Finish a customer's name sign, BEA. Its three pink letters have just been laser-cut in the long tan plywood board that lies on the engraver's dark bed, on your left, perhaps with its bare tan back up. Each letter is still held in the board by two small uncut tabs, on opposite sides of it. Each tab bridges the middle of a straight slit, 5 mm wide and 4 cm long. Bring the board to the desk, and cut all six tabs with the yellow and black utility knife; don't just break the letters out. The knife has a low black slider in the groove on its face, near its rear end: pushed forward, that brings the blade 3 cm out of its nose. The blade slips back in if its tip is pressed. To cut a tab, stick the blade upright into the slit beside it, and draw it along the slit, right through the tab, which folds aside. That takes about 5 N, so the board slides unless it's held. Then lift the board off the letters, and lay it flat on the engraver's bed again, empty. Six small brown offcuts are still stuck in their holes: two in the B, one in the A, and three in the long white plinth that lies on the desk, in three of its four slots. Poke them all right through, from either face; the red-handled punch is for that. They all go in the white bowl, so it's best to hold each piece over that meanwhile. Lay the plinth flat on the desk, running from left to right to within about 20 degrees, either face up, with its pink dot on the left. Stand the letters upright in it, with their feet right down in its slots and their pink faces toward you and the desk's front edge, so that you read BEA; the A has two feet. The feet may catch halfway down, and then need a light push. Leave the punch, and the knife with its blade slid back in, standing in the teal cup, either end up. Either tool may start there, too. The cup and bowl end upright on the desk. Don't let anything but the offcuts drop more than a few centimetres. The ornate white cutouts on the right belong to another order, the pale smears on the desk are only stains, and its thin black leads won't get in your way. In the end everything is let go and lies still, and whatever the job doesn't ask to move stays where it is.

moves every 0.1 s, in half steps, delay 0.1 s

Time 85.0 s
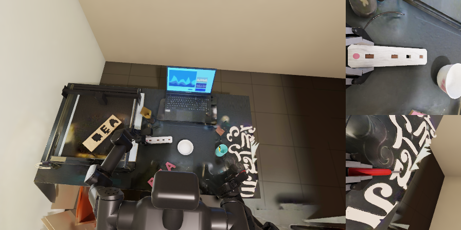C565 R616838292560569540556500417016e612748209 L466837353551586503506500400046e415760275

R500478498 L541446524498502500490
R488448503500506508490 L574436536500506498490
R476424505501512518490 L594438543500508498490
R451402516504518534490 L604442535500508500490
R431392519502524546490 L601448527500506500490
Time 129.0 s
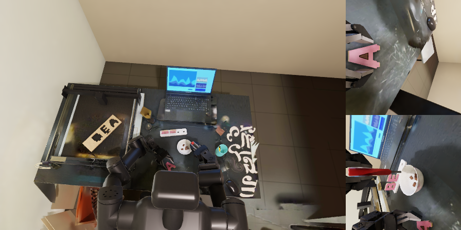C565 R536794335459562567417506444016e572773223 L501838307558555441429500430055e437761285

hold
R498498500 L500500500502500500460
R496496500 L500500502500500500460
R492494500 L496502500500500502460
R490492503 L496504498500500502462
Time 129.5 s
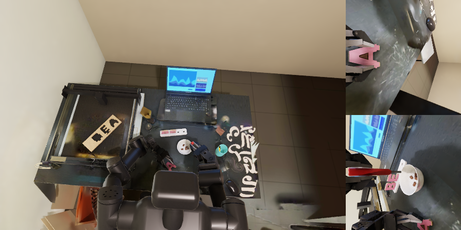C565 R535793334459562567417506444016e572773223 L502837308558556441429501430039e436761285

R488490503498500502490 L494490498500500500462
R488490503 L494478498498500500462
R488488505e507500516 L491448512502492500490
R488490503500498502490e507500516 L487426525504484502490
R490490504 L497418550506476502490
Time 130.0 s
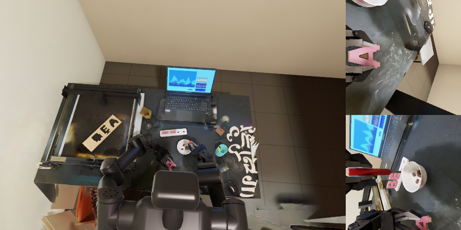C565 R532791335458562566417504444016e572773227 L501828311561557445433500426039e428760283

R490492503498498500490 L514422569508470502490
R488490503 L544448586508470502490
R488488503500498502490 L565474593508472502490
R488492503 L585494590508476502490
R490496503498500502490 L589508588506480502490
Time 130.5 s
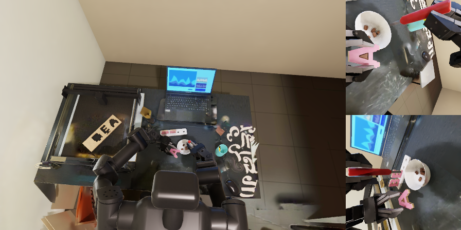C565 R530789336457563565418503443016e572773229 L511818330571561465453504412039e424758284

R492518502 L579514554504488500490
R496538502 L567516523502494500490
R500546496 L544518500
R502538496 L530512492
R502522498 L512506495
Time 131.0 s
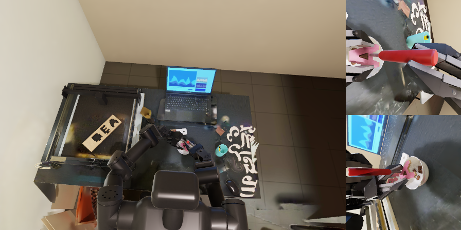C565 R529795336456562565418502443016e570774227 L527822339573563472460506408039e439758290

R504510498 L504502498
hold
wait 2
R500504500
R500508502500498500490
R498510502
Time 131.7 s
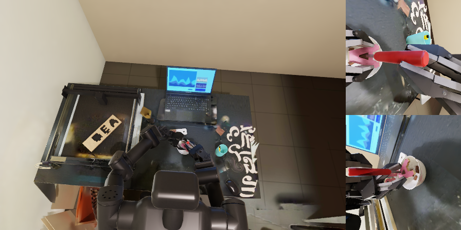C565 R529797336456563565418502442016e570774226 L528822338573562472460506408039e440758290

R502510500
R502510500
R502512500
R500514500
R500514500
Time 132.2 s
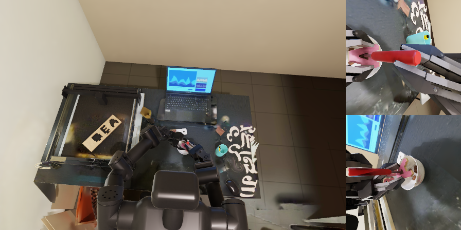C565 R529799336456562564419502442016e570773225 L528822338573563472460506408039e440758290

R500518500
R500522500
R502516498 L504494498
R502508496 L504494498500500498463
R502488498 L498502500500500500479
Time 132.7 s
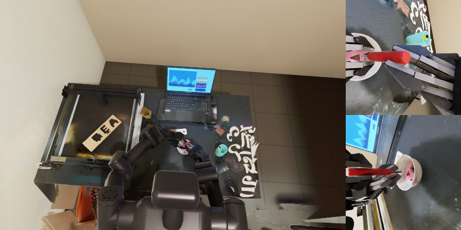C565 R528802337456563564419502442016e569773224 L529822338573562472460506409017e440758290

R502476498 L498504502500500502487
R500474498 L494506504500498502487
R496478500 L494504502500498502494
R494470498 L492508504500498504494
R494464498 L490512504500498504494
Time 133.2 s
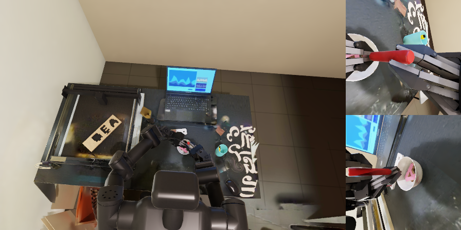C565 R530799336458564564418502443016e570773226 L530820337574561471459507409006e441758290

R490462501 L486516505
R486462503506496504490 L480522507498496506494
R484466503506496504490 L478524507498494508494
R484470503506496504490 L478528507498494508494
R482472505506494504490 L476530507498494508494
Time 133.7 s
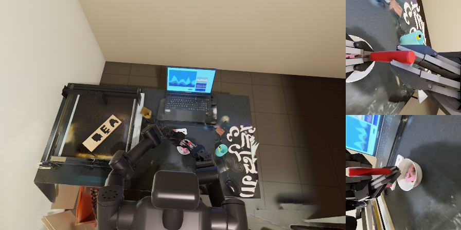C565 R532797335459565564417502444016e571773227 L532818337575560471458508410006e441758290

R482472505506494504490 L474530507499494510494
R482472505506494504490 L476530507499494510494
R482474503506496506490 L476530505499494510494
R480474503506496506490 L476532505498494508494
R480474503506496504490 L476532505498494508494
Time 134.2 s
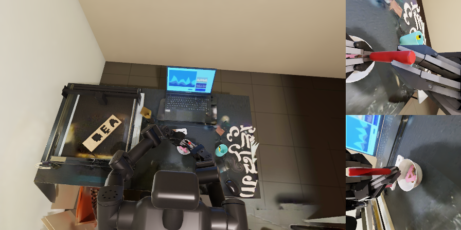C565 R532797335459565564417502444016e571773227 L532818337575560471458508410006e441758290

R480474503506494504490 L476530505498494508494
R480474503506494506490 L476530505499494510494
R480472505506494506490 L476530507499496510494
R480474505506494506490 L476530507498496508494
R480474505506494504490 L476530505498494508494
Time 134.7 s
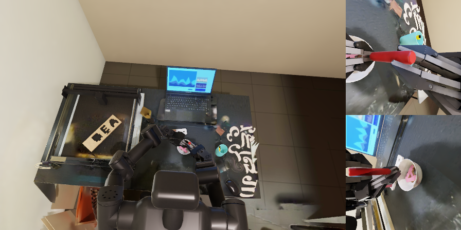C565 R532797335459565564417502444016e571773227 L532818338575560471458509410006e441758290

R480474503506494504490 L476532505499494510494
R480474503506496504490 L476532505499494510494
R480474503506496506490 L476532505499494510494
R480474503506494506490 L476532505499496510494
R480474503506494506490 L476530503499496510494
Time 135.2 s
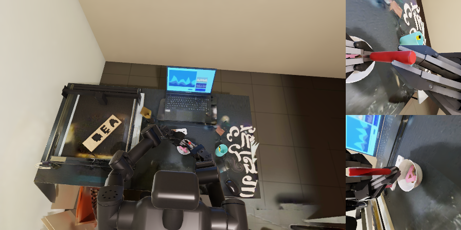C565 R532797335459565564417503444016e571773227 L532818338575560471458509410006e441758290

R480474503506494506490 L476530505499494510494
R480474503506494506490 L476530505499494510494
R480474503504494504490 L476532503498496508494
R480474503504494504490 L476532503498496508494
R480474503506494504490 L476532505499494510494
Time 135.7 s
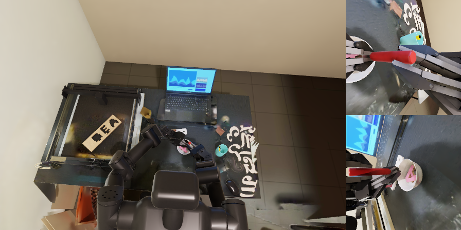C565 R532797335459566563417502444016e571773227 L532818338575560471458509410006e441758290

R482474503506496506490 L476530505499494510494
R480474503506496506490 L476530505499496510494
R480474503506494506490 L476530505498496508494
R480474503506494504490 L478530505498494508494
R482474505506494504490 L478530505499494510494
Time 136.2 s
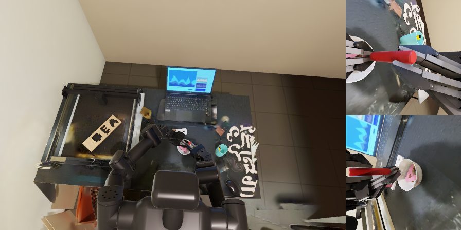C565 R532797335459566563417502444016e571773227 L532818338575560471458509410006e441758290

R482474505506496504490 L478530505499494510494
R480474503506496506490 L476530503498496508494
R480474503506494506490 L476530503498496508494
R480474503506494506490 L476530503499496510494
R480474503506494504490 L478530505499494510494
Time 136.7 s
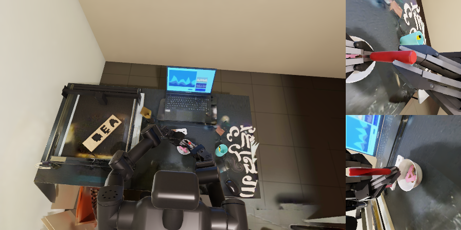C565 R532797335459566563417502444016e571773227 L532818338575560471458509410006e441758290

R480474505506494504490 L478530505498494508494
R480474503506494506490 L476530503498496508494
R480474503506494506490 L476530503498496508494
R480476503506496506490 L478530503497496510494
R480474503506496504490 L478530503497494510494
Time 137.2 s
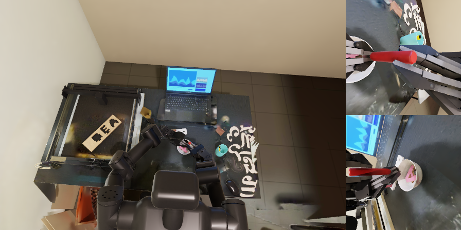C565 R532797335459565564417502444016e571773227 L531818338575560471458509410006e441758290

R480474505506494504490 L478530505498494508494
R480474505506494506490 L478528505498496508494
R480474503506494506490 L476530503498496508494
R480474503506494506490 L478530503498494508494
R480474505506496504490 L478530503498494508494
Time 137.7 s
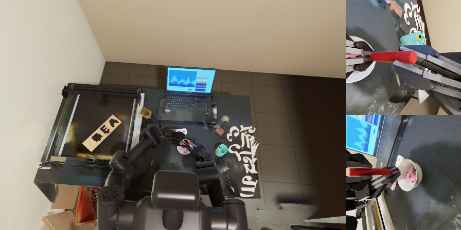C565 R532797335459565564417502444016e571773227 L532818338575560471458509410006e441758290

R480474505506494504490 L478530503499496510494
R480474505506494506490 L478530503499496510494
R480474505506494506490 L478530503499496510494
R480474505506496506490 L478530503499496510494
R480474503506496504490 L478530503499496510494
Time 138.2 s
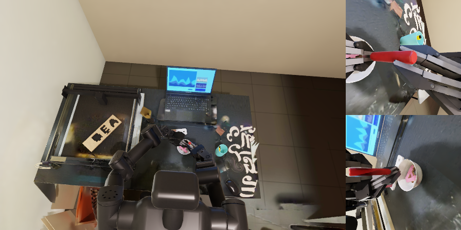C565 R532797335459565564417502444016e571773227 L532818338575560471458509410006e441758290

R480474503506494504490 L478530503498496508494
R480474503506494506490 L478530503498496508494
R480474505506494506490 L478530503499494510494
R480474505506494504490 L478528505497494510494
R480474505506494504490 L478530503498496508494
R480476503506494506490 L478530503498496508494
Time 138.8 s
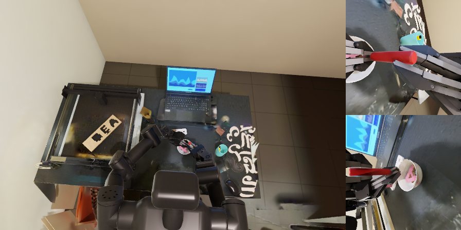C565 R532797335459565564417503444016e571773227 L531818338575560471458509410006e441758290

R480474505506496506490 L478530503498496508494
R480474505506496504490 L478530505499496510494
R480474505506496504490 L478530505499494510494
R480474505506494506490 L480528503499494510494
R480476503506494506490 L478530503498496508494
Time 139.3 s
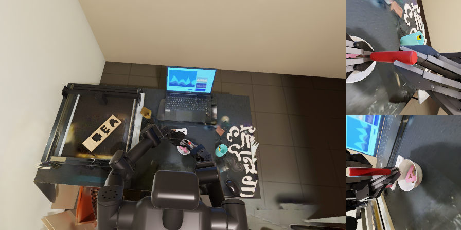C565 R532797335459565564417503444016e571773227 L531818338575560472459508409006e441758290

R480476503506494506490 L478530503498496508494
R480476503506494504490 L480530503496496508494
R480474505506496504490 L480528503496496508494
R480474505506496504490 L478528503499494510494
R480474505506494506490 L478528505499494510494
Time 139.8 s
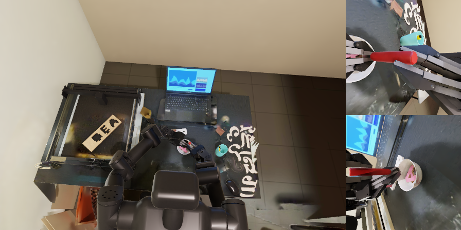C565 R532797335459565564417503444016e571773227 L531818338575560471459508409006e441758290

R480474503504494506490 L478528503498496508494
R480474503504494506490 L480528503498496508494
R480474505506494504490 L480528503498496508494
R480476505506496504490 L480528505498496508494
R480476505506496504490 L480528505498496508494
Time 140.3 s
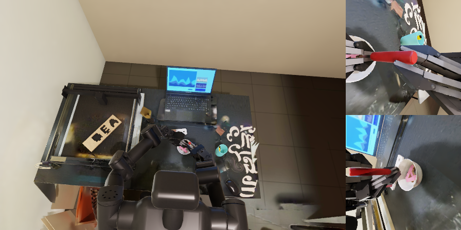C565 R532797335459565564417502444016e571773227 L531818338575560471458509410006e441758290

R480474505506494506490 L478528503498496508494
R480474503506494506490 L478528503498496508494
R480476503506494504490 L478528503498496508494
R480476503506494504490 L478528503498496508494
R480476505506494504490 L478528503498496508494
R480480505506496506490 L478510503498496508540
R480484505506496506490 L478492503498494508540
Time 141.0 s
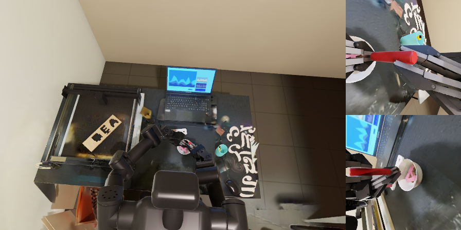C565 R530794336457563564418502443016e571773227 L530819338574562472459507409015e440758290

R494494500 L490486501498498504540
R502494498 L496496500500500502535
R518490493 L480500507500498502523
R534488490 L469498512500498502511
R561488483 L473502511
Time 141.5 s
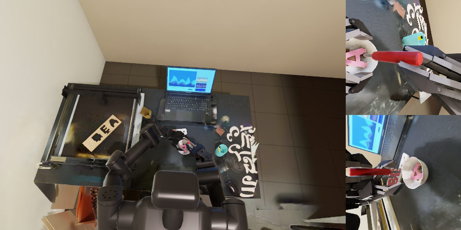C565 R531793335456562564418502442016e572773226 L528816338573562472459507409068e437758290

R579482478 L488504505e490490508
R573486482 L494502502e492490508
R555490487 L490504504
R528494493 L494504504
R510498497e492502496 L494504502
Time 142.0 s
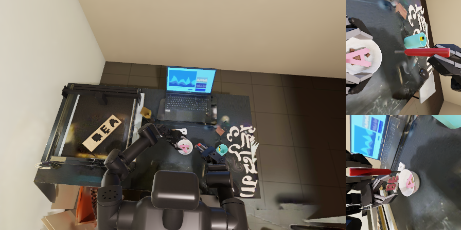C565 R546790331456562565418502442016e579771221 L526816339573562472460506409069e435756290

Re490502499 L494504504
L494504504
L494504502
L496504502
L496504502
L494504502
L494504502
L494506502
L494506502
L494506502
L494506502
L494506502
L494504502
L496504502
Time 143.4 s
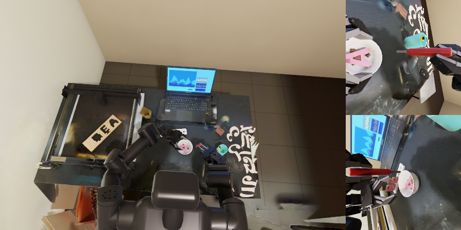C565 R546789331456562565418502442016e578771221 L526816339573563472460506409069e435756290

hold
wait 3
R476512505496498496490 L494500502
R452526510492498494490 L490500504
R418524532484494493490 L482500507
R394522547476492491490 L476500509
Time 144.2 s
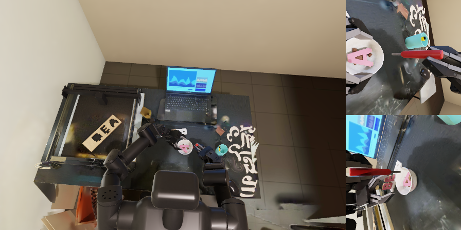C565 R540794331458568560419501442016e577772226 L524817340573563472460506409069e434756290

R415514552486492493490 L480498509
R450520543492494494490 L486498507
R483542519494498496490 L494498504
R494546508 L496498504
R500540498
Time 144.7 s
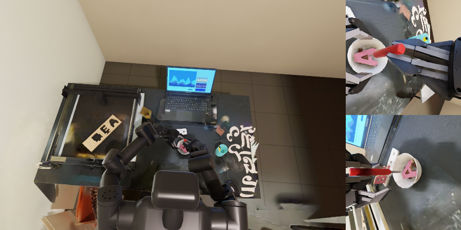C565 R526803340459576550421498438016e571773245 L521817341573563473460506408069e433756291

R502526498
R500510500
hold
hold
R502498502
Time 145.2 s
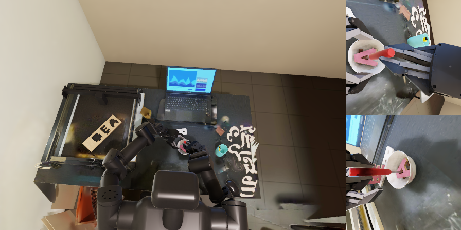C565 R526807339459577550421498439016e570773242 L521817341573563473460506408069e433756291

R502498502
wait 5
R500504502
R500508502
R502514498
R502514498
R500514498
R500514500
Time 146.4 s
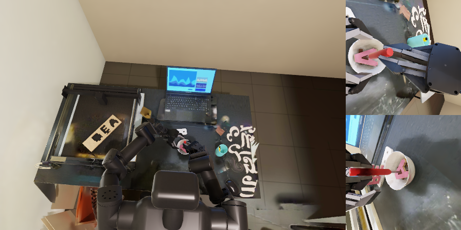C565 R526809340459576550421498439016e570774241 L521817341573563473460506408069e433756291

R500516498
R502520496
R500512498
R500506498
R500504498
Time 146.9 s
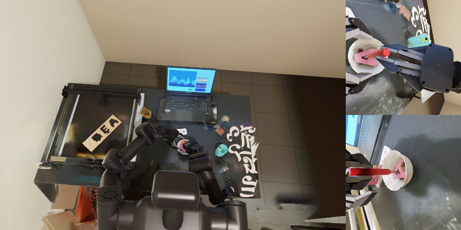C565 R526812340459576550421498439016e569774240 L521817341573563473460506408069e432756291

R500504498
R502504498
R502504498
R500504498
R500504498
R502504498
R502504498
R502504498
R500504498
R500504498
R502504498
R502504498
R500504498
R500504498
R502504498
R502504498
R500504498
R500504498
R502504498
R502504498
R500504498
R500504498
R500506498498500502490 L482494507500496498460
R500508498 L465486514500492496460
R502502496 L465488514499470486460
R502496496 L474494509499450476478
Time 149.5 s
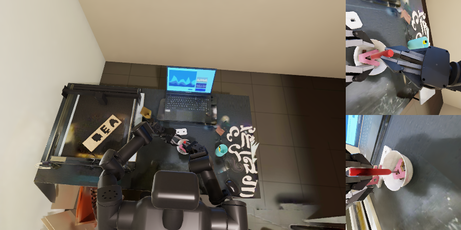C565 R526812340458576550421497439016e569774240 L517813345579559482471509405027e427757286

R502486496 L480506493493440474489
R500476500 L489512489487436475500
R502460496512502503490 L499514482483434481500
R505452490522504507490 L503514482479434487500
R529448479524506509490 L513512479476434495500e529542398
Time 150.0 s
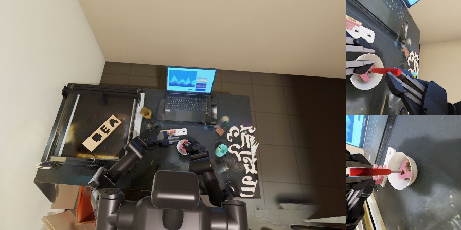C565 R526805339457571556420499440016e570773236 L514814347585543530533501406016e421766265

R547438478525506511490 L521512481472434499500e559544403
R571452486514504505490 L533506478470436506500
R584472492 L535510478467438512500
R572480498 L551504479467446520500
R552486495 L555508479463450530500
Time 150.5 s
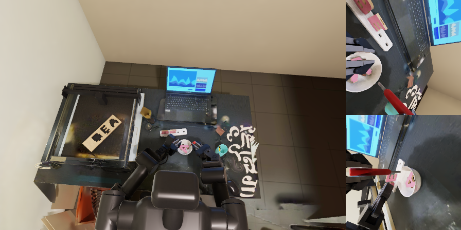C565 R540795336455563564419502442016e575772224 L518819344554562557578488439016e435773250

R532494490 L563504485470460532500e594488573
R524496491 L562512489474470535500
R516498491 L534534498483482529500e515476599
R512498493e491500488 L518544503493492518500e505482566
R508498496e490502491 L502538506500500508500
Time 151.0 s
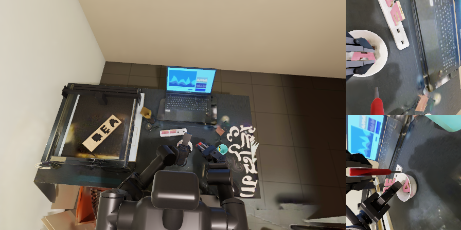C565 R548794333456563564419502442016e578771221 L529825340521583551594498466016e453772263

R504496498 L498530502
R502496500 L500516500
R500496500 L500506498e493496510
R500496500 Le493496510
R500496502 L496500502
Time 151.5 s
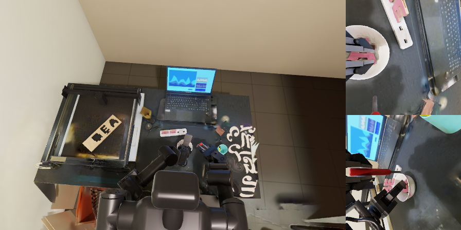C565 R548795333456563564419502442016e577771220 L529830341519584551594500466016e452771267

R500494502
R500496502
R498496502
R498496502
R498496502
R498496502
R498496502
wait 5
L502506498
L502512496
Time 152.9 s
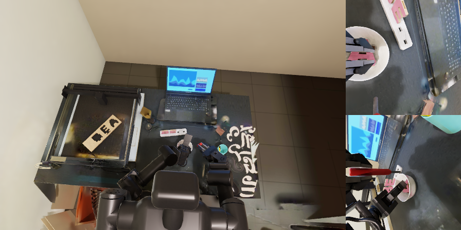C565 R548794333456563564419502442016e577771220 L529830341519584551594500466016e451770268

L500514496
L500514498e485494521
L498514498e481492525
L492510506
L494508502
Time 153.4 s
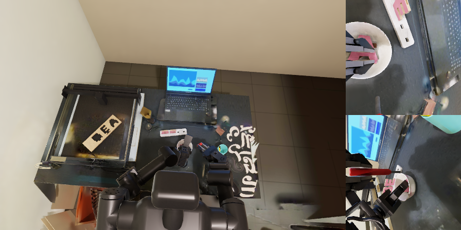C565 R548794333456563564419502442016e577771220 L530832340520583551594499465016e449770270

L494508498
L494508498
L494508498
L494508498
L494508498
L494508498
L494508498
L494502498
L494496498
L494498500
L496498504e487492521
